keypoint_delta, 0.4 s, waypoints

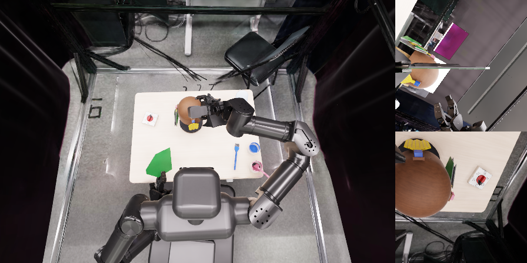R 12 941 461, -49 77 41, -12 -53 84, 79. L -174 1117 159, 14 -36 92, 80 -50 -32, 2. Camera 1270, 1 94 33, 100 -1 0

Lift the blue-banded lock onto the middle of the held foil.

R504519466540508535472492480 L469491541537486481539466479
